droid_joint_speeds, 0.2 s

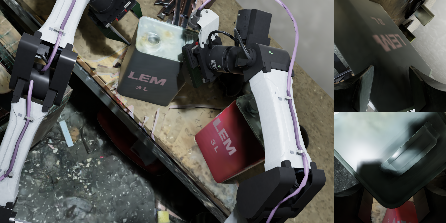R joints 14 113 112 -58 -22 -37, 446 -76 199, 38 48 -79, 83 -56 6, 56. L joints -1 148 151 -77 49 -55, 510 76 169, 17 -75 -63, 66 -39 64, 56. Camera -70 177 870, 47 -27 -84, 17 -90 39

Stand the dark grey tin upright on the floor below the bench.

[0.06, -0.01, -0.02, 0.12, -0.15, 0.02, 0.36, -0.08, -0.04, -0.09, 0.02, 0.14, -0.02, 0.36]
